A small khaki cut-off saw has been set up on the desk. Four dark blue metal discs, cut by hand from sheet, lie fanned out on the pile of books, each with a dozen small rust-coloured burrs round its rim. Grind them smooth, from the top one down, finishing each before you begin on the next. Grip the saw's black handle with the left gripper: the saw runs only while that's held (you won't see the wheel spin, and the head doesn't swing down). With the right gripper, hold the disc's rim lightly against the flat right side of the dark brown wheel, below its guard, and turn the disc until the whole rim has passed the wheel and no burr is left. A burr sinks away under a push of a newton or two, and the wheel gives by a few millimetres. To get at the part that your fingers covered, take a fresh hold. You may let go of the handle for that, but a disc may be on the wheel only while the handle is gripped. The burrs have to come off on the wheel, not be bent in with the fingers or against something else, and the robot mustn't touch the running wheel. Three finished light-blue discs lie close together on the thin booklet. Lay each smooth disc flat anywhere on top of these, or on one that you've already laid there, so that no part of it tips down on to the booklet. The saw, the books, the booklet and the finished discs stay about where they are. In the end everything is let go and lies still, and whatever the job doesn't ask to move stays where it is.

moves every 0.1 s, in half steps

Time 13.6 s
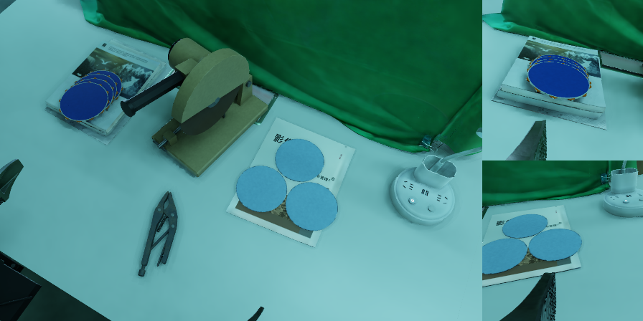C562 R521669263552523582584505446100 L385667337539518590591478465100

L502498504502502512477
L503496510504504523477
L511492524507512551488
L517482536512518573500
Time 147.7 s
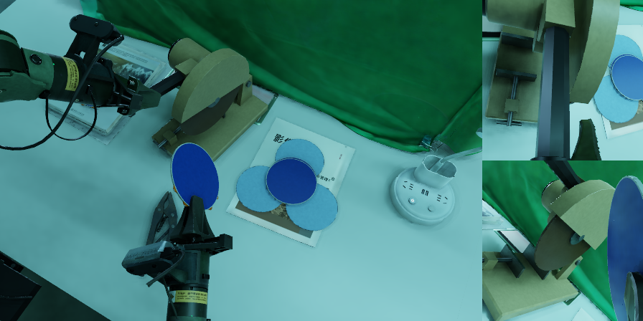C562 R483651311498499600579439501003 L462628344554574540579470447044

R491494487503492505498 L541498371410464465477
R496496497 L538520370407466480487
L536536373408468491500
L534550399428476501500
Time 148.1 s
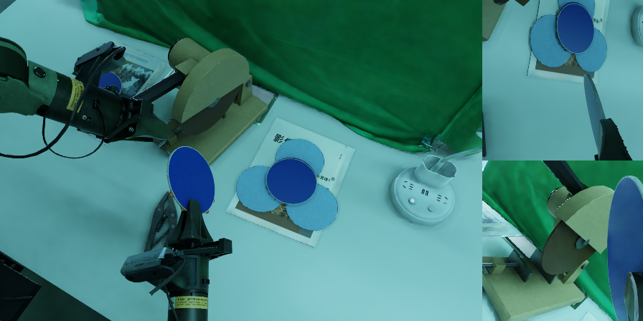C562 R482651310496498600581441502003 L469628327560578518580443480027

L533554423447482504500
L531556453471492505500
L532558476484496504500
L527546487492500502500
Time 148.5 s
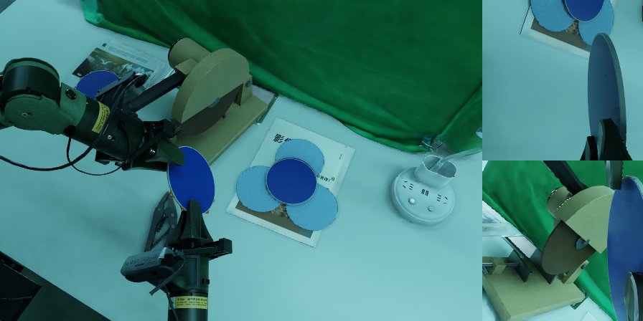C562 R482651310496498600581441502003 L475637319558581506581442499027

L519536489
L509522488
L505512488
L500508488496500502473
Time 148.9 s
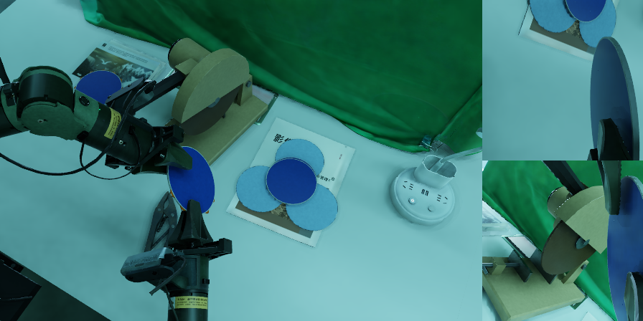C562 R482651310496498600581441502003 L477640319558581506581442499020

L500508488496500502473
L499506489496500502488
R496502502 L500504488
R496502502 L500504488
L501504490
R496500502499500498524 L500504491
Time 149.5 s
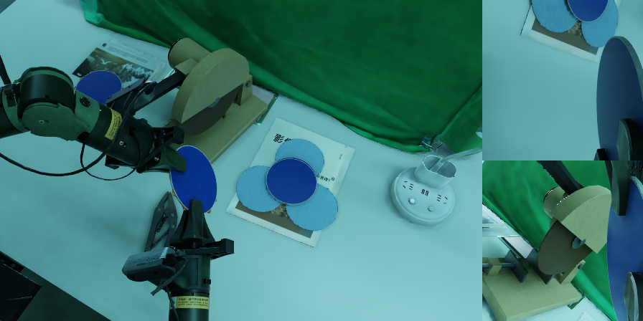C562 R483650310497497600581441501006 L477640319558582505582442499003

R496500502499500498524 L500502491
R498502501500500500516 L501502493
R502504499 L500496504
R502504499 L499494510
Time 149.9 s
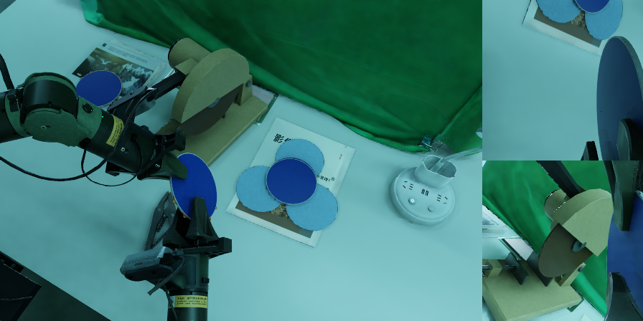C562 R482650310496497600580440501025 L477641317557582503582443501003

R502504499 L499494510
R504504498 L499494510
R503504489 L499494507
R501502477500500500500 L498496505
R502504458 L499496503
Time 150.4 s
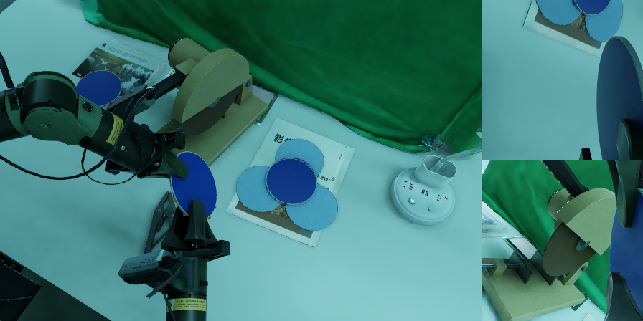C562 R482650309496497600580440502025 L477641317557582504582443500003

R505500443 L499496503
R508500448 L501496502511514499498
R511502458 L501496502520528498498
R507500476 L501494502545558498498
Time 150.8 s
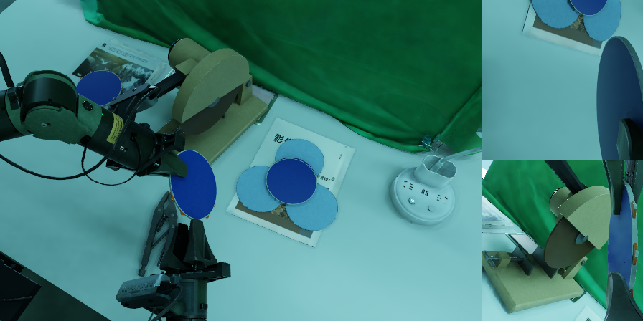C562 R482651301495497600580440502025 L477641318557582504582444488003

R506498485 L503494501562582500498
R505498493 L502496499576602502498
R504498495 L502496499586612503498
R504498495 L503496496589616504498
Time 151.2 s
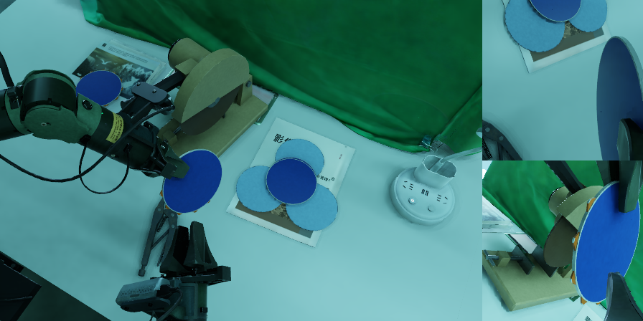C562 R482651300496497600580440501025 L477641318559581505557463427003

R504498495 L503496496589618504498
R504498495 L502496495589618504498
L502496495589618504498
L501496493589618504498
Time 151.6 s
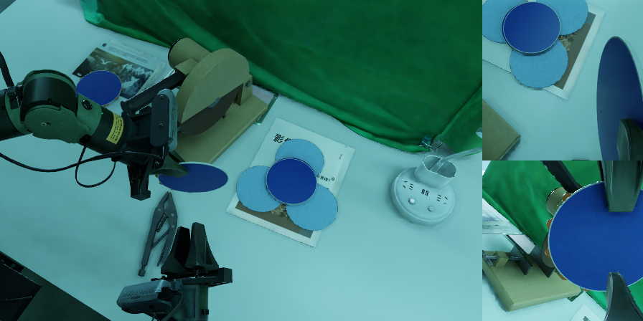C562 R483650300496496600580440501025 L477641319561579504495509401003

L501496493589618504498
L501498493589618504498
L500498491589618504498
L498500492586614503498
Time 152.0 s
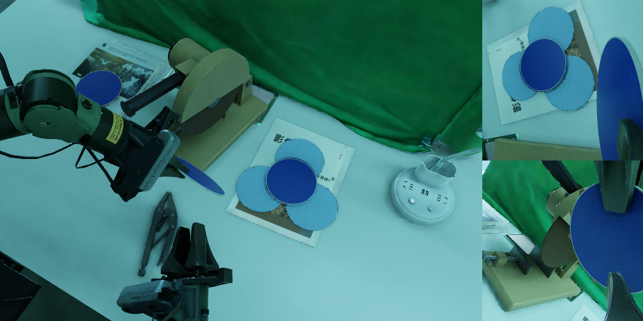C562 R483650299496496600580440501025 L477641319561579502437550441003

L498500492582610503498
L499500494563584502498
L497500495547562502498
L497500495523534501498
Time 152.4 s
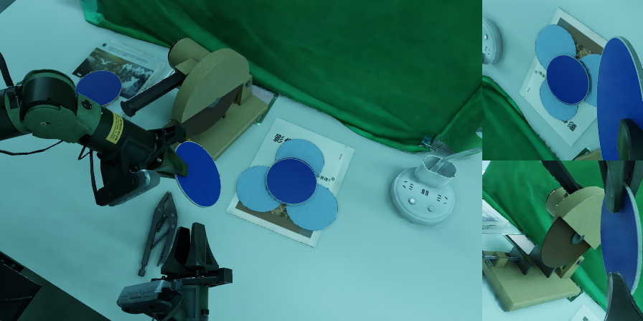C562 R483650299496496600580440501025 L477641319561580500420560496003

L498500496510516501498
L498500496
L498500496
L498500496
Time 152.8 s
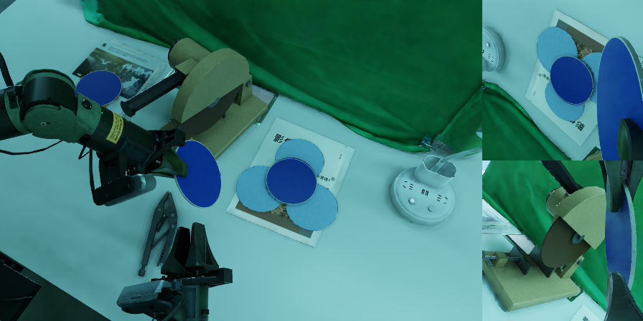C562 R483650299496496600580440501025 L477641319560580500420560502003

L498500496
L498500496
L498500496
hold
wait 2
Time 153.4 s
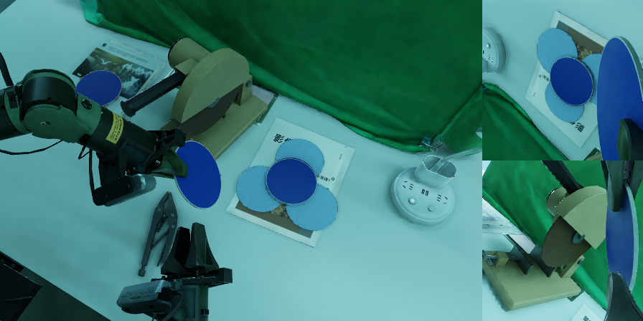C562 R483650299496496600580440501025 L477641319560580500420560501003

hold
hold
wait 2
R502500508
R504498516
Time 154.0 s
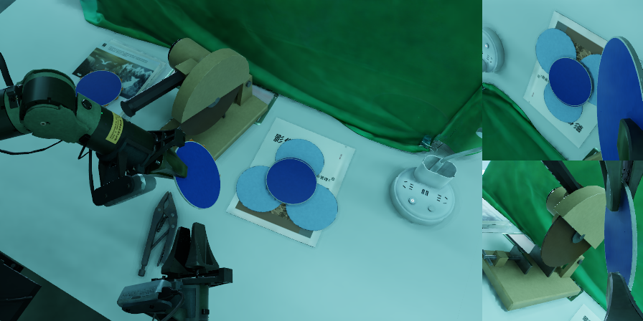C562 R483650300496496600580440501025 L477641319560580500420560501003

R506496536501500497500
R506496553
R504494562501500497500
R500498564
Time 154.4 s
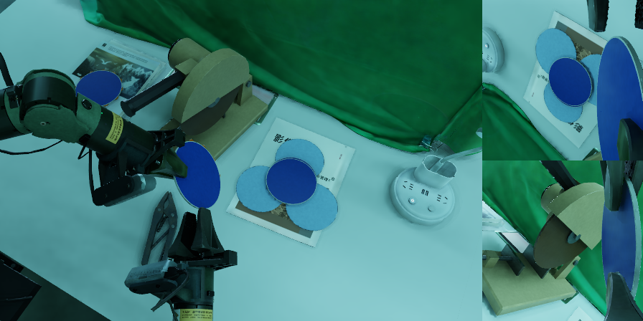C562 R485650307497497600579438500025 L477641319560580500420560501003

R498496551
R499498539
R499496523
R499498514
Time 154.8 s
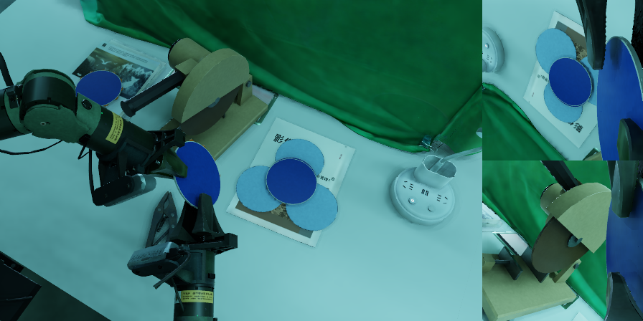C562 R485650312497497600578438501025 L477641319560580500420560501003

R499496510503498501474
R498498508501498502474
R499496507503500501488
R499496507
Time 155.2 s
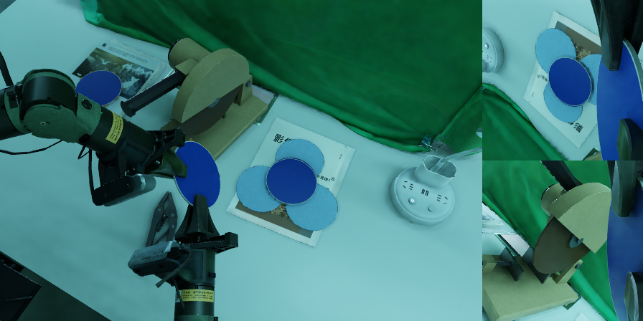C562 R485651312497497600579439501003 L477641319560580500420560501003

R498496505
R498496505
R499496503 L503498496499498498524
R499496503 L503500496499498498524
